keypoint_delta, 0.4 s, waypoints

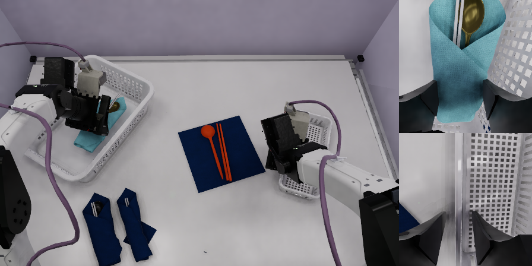R 243 781 363, 30 78 55, 94 -14 -31, 35. L -282 742 448, 21 88 43, 95 -9 -29, 56. Camera 813, 1 87 50, 100 -1 0

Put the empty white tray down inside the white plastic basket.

R501500500494500502503499499 L477384402441505523515499485
